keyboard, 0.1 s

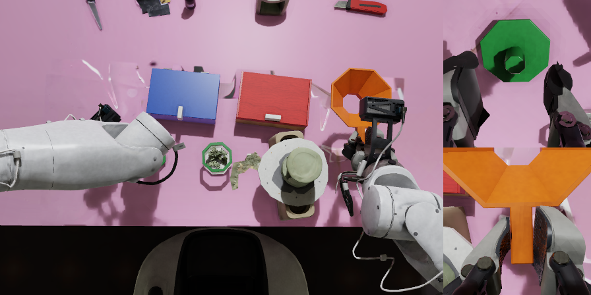R 282 763 157, 6 76 65, 100 0 -9, 17. L -171 858 139, -16 98 14, 67 0 74, 46. Camera 925, 0 98 17, 100 0 0

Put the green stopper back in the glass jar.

R> d6 f6 s4 e1 x17 L> x1
